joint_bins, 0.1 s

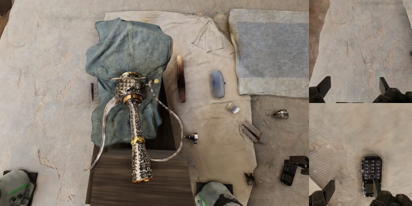R joints -17 4 -44 -152 -7 143 -27, 164 -803 61, -19 11 -98, -46 -89 -1, 71. L joints 4 -64 7 -162 2 125 7, 345 528 381, 46 -1 -89, 0 -100 1, 88. Camera 297 -196 685, 20 3 -98, 5 -100 -2

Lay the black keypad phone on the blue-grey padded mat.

127 129 127 129 128 128 127 208 128 128 128 128 128 128 128 255
